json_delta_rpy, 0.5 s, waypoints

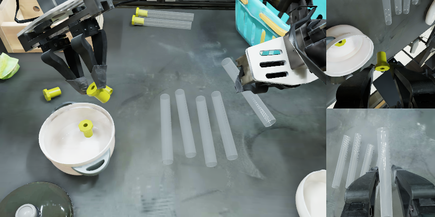R 51 -143 91, 42 34 -84, 34 -92 -20, 18. L 8 96 132, -52 -43 -74, -12 -82 56, 23. Camera -266 1 426, 62 -2 -78, 0 -100 2

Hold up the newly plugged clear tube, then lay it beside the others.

{"right": {"position": {"x": 12.5, "y": 20.9, "z": 47.2}, "rotation": {"roll": -5.4, "pitch": -3.1, "yaw": 34.7}, "grip": 0.00}, "left": {"position": {"x": 31.9, "y": -32.3, "z": 27.5}, "rotation": {"roll": -20.7, "pitch": -7.7, "yaw": -4.8}, "grip": 0.00}}
